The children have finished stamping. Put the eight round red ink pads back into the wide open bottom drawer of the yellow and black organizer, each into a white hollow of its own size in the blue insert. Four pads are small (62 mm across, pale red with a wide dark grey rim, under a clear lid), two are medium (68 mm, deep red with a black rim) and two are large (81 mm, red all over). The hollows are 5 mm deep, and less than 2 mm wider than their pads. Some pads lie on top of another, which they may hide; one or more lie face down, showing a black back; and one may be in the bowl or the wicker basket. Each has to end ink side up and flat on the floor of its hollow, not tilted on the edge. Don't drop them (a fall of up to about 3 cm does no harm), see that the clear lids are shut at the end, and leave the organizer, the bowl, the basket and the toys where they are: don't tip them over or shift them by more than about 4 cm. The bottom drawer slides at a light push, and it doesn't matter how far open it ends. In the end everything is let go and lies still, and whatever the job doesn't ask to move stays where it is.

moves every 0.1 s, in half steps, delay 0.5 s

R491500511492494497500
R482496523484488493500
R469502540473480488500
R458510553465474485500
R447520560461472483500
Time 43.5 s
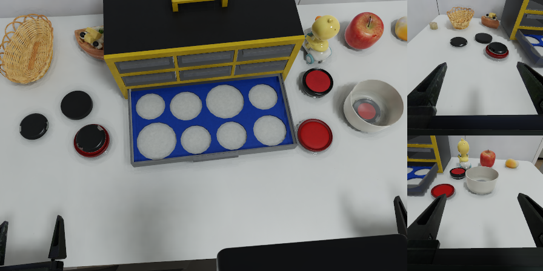C570 R595631272488504599599497512092 L428638263493514599599490509091

R443530564457470481500
R437538567455468479500
R436542571455470479500
R430548575454466476500
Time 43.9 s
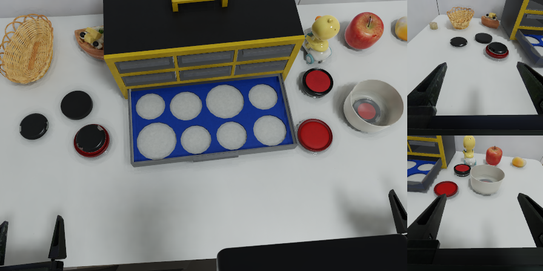C570 R591630278479514597597493522092 L428638263493514599599490509091

R422552578452462476500
R421558584449460480500
R421566586447458484500
R438574576453466488500
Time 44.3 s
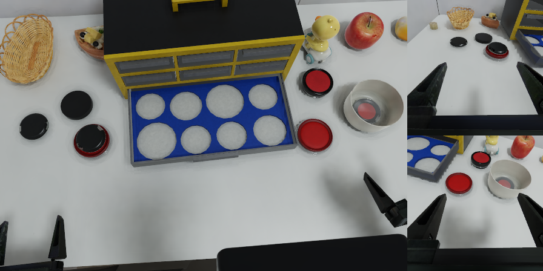C570 R580633288465537586590488541092 L428638263493514599599490509091

R453580563461474491500
R479568537474488494500
R495546514486496497500
R500520504
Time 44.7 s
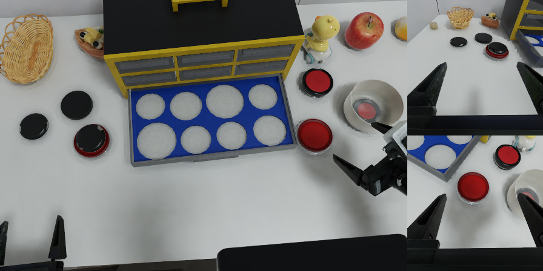C570 R567638301452559565576491565092 L428638263493514599599490509091

R500506502
hold
hold
R498526500
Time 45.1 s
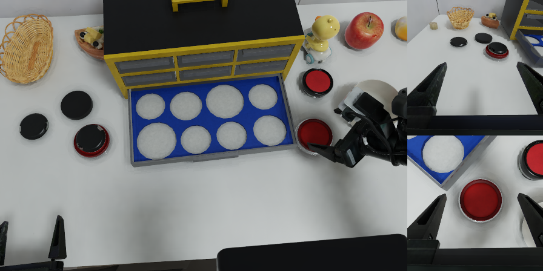C570 R561649308448571548567499574092 L428638263493514599599490509091

R496550500
R498562494
R498558494494500500500
R498540496
R498526496
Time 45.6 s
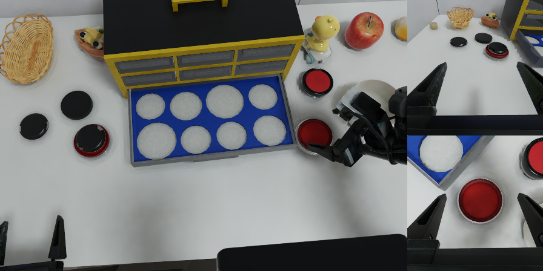C570 R561649309448570549567498574092 L428638263493514599599490509091

R498512498498500500488
R498506498498500500488
R498502498498500500493
hold
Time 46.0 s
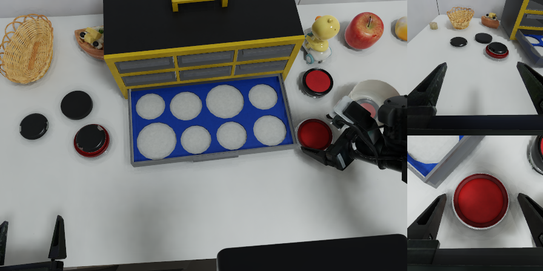C570 R561659309448570548567499574092 L428638263493514599599490509091

hold
hold
R498500500500498500485
R498500500500500500485
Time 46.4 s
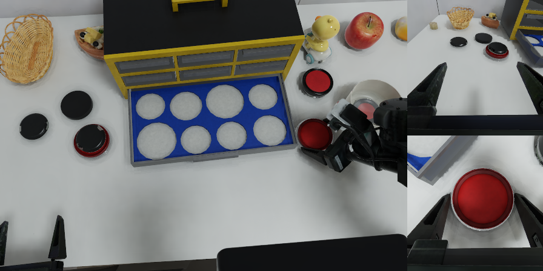C570 R561660309448571548568500574081 L428638263493514599599490509091

R500502498500500500486
R498502498500498500486
R500500502500500500486
R500488502
R500476502
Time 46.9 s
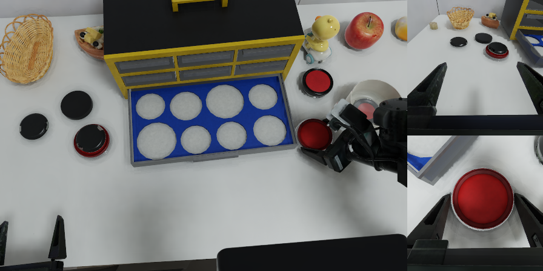C570 R561660309448571548568500574081 L428638263493514599599490509091

R500448500
R500422500
R497430508510500503490
R497456510512500503490
R498482504506500502490
R500490502
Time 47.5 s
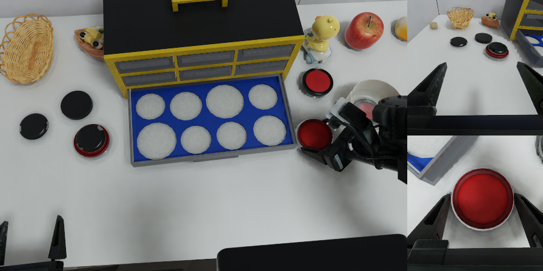C570 R562659307449574543568503574081 L428638263493514599599490509091

R500490504
R500490504
R500492504
R500496502
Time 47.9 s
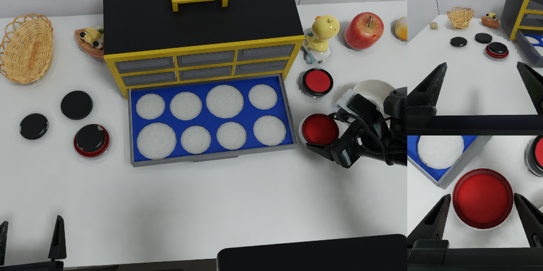C570 R561652308449573546567501574081 L428638263493514599599490509091

hold
hold
hold
R496478504 L501496510492502497500
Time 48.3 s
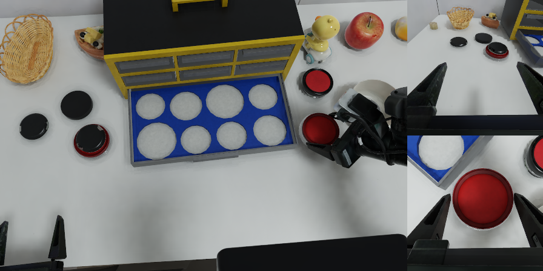C570 R561651308448572546567501574081 L428638263493514599599490509091

R491454507498502498490 L502492520484504497500
R456446521498514496490 L507490537474506496500
R423452532498522496490 L512490547468508496500
R385466529498520498490 L518496558464508497495
R373482529498524500490 L521498564464508501495
R366504526500520502490 L535504571463512505491
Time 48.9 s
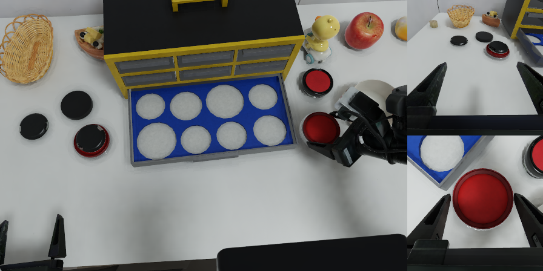C570 R560646310452574547571501570081 L428637265493521598599490509091

R366522526502518502490 L544506576463516505493
R394548522498508498490 L540512581459510507494
R421566516496500496490 L540514585459510509500
R459562507494498494490 L540518587455512509500
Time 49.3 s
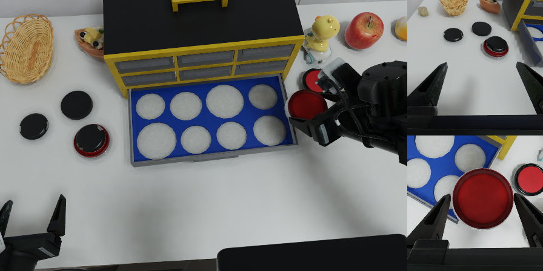C570 R546636317462572559584501554081 L430636274496540592599490509087

R478548496494496494490 L537518589453512508500
R490528495 L526526574461508507500
R496512496 L518536558472506504500
R498508498 L506534527484502503500
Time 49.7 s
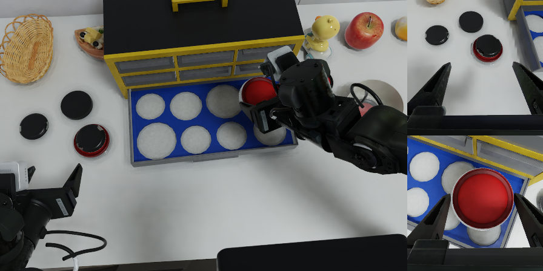C570 R526639322466569564589503545081 L438638290501562579600496502079

R498506498 L497522512494498502500
R498506498 L496508502
R498506498 L496504500
R498504498
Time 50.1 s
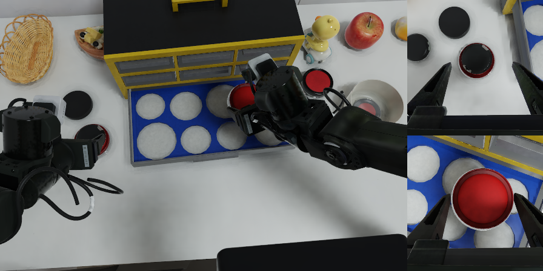C570 R524644322466571562589502546081 L444643304503581559600500495079

hold
hold
hold
hold
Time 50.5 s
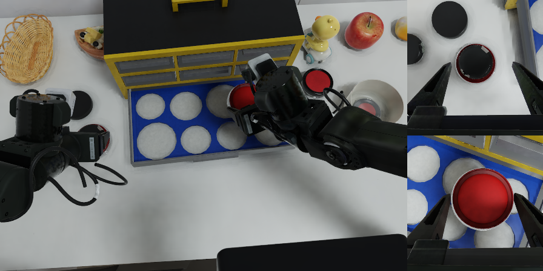C570 R524644322466571562589502546081 L444645305502582557600500496079

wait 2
R485506509 L493524510
R469512518 L487550519
R456522525 L487560509
R454530529 L494552498
R464538521 L500532496498500500494
R477540514 L500518498498500500494
R489536507 L502508500498500500483
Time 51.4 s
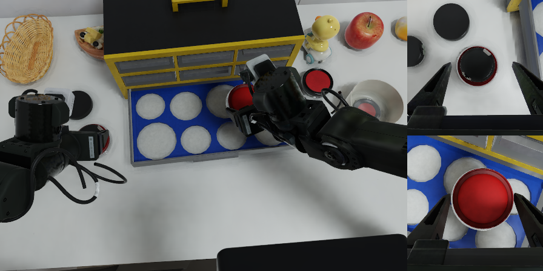C570 R521645323466571562588502547081 L442649307502581559600500496079

R498526504 L502504500500500500486
R502518502 L502502500500502500478
R502514500 L502502500500502500484
R502508502500502500514 L502488500500500500485
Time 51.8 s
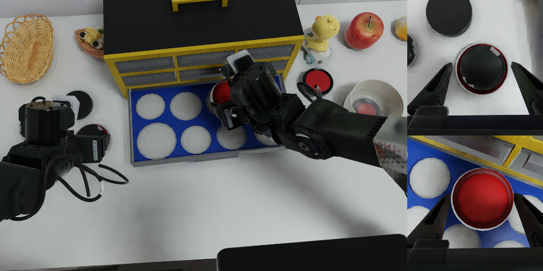C570 R514650327466571561588502547081 L441656307501582557600501497071

R502506500 L502476500500500500485
R494504496 L502448500500502500485
R485504491500500498494 L504422504
R486504493500500498493 L504440506
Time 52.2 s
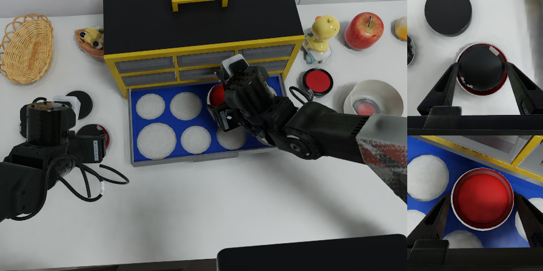C570 R514652327466571562588502547081 L441656307502582557600501496061

R492504497 L504472506
R502500502498498500505 L502496498
R510496507498498502506
R510482507
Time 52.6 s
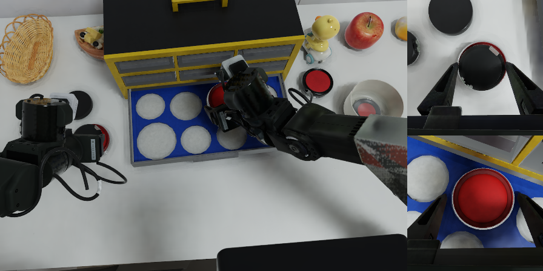C570 R513653327466571562589502546089 L441649306501583555600501496061

R510470507
R509454493
R509438481
R507450486
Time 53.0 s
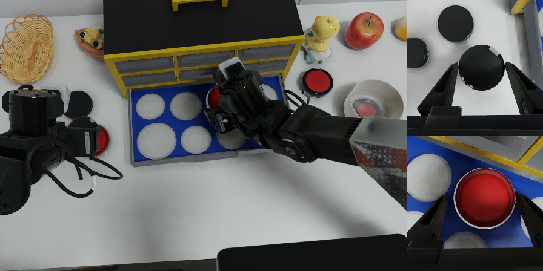C570 R512653326466571562588502547090 L441646307502582557600501496061

R502468494
R502486500
R502496500
hold
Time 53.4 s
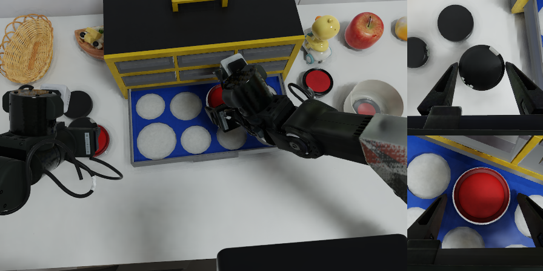C570 R514649325468573560588501547090 L441646307501582557600501496061

R480482496505514516500 L510488501491492481490
R458464493511528535500 L520476502483484465490
R432458475514532557495 L528470506474474448490
R423466458513536571495 L530474506467468437490
